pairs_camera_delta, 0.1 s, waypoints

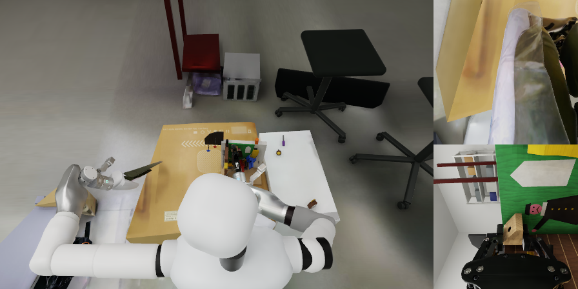R 80 23 1270, -13 -83 54, -2 54 84, 24. L -390 210 1240, 48 31 82, 82 -48 -30, 70. Camera 1250, -1 -56 -83

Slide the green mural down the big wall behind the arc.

R: position x=-1 y=+7 z=+7 rotation rx=-0.1 ry=-0.1 rz=-0.1 grip=-24 | L: position x=-1 y=+0 z=+0 rotation rx=+0.0 ry=+0.0 rz=-0.1
